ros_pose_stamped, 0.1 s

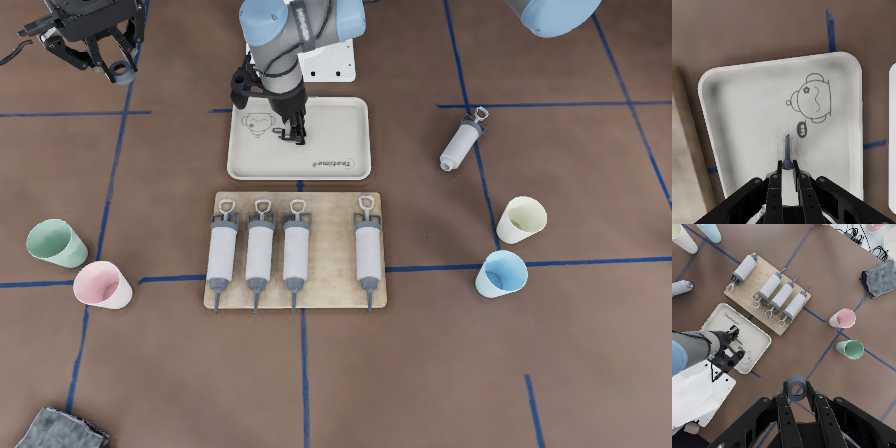R 374 -258 315, 1 0 -100, 56 -83 0, 32. L 294 -3 24, 2 15 -99, -98 18 1, 19. Camera 861 11 809, -41 6 -91, 6 100 4
right_pose: {position: {x: 0.3739, y: -0.2582, z: 0.3151}, orientation: {x: 0.956, y: 0.294, z: 0.003, w: 0.001}}
right_gripper: {position: 0.0321}
left_pose: {position: {x: 0.2943, y: -0.0029, z: 0.0245}, orientation: {x: -0.638, y: 0.766, z: 0.051, w: 0.057}}
left_gripper: {position: 0.0193}

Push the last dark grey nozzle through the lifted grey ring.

right_pose: {position: {x: 0.3738, y: -0.2538, z: 0.3160}, orientation: {x: 0.956, y: 0.295, z: 0.003, w: 0.001}}
right_gripper: {position: 0.0000}
left_pose: {position: {x: 0.2969, y: -0.0030, z: 0.0790}, orientation: {x: -0.645, y: 0.761, z: 0.038, w: 0.058}}
left_gripper: {position: 0.0001}
